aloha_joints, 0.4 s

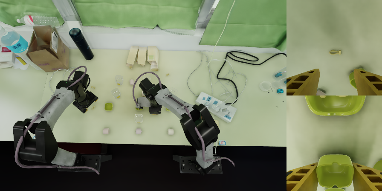R joints 37 120 83 -53 1 -52, 303 -79 19, 0 -2 -100, 100 0 0, 43. L joints -6 100 66 -57 1 -57, 299 277 67, -1 0 -100, 78 -62 -1, 49. Camera 70 -26 903, 32 1 -95, 1 -100 -1
[-0.105, 1.738, 1.157, -1.000, 0.011, -1.002, 0.53, 0.653, 2.096, 1.441, -0.929, 0.017, -0.911, 0.46]

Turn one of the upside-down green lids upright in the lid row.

[-0.101, 1.780, 1.081, -0.891, 0.015, -0.990, 0.52, 0.653, 2.096, 1.441, -0.929, 0.017, -0.911, 0.32]
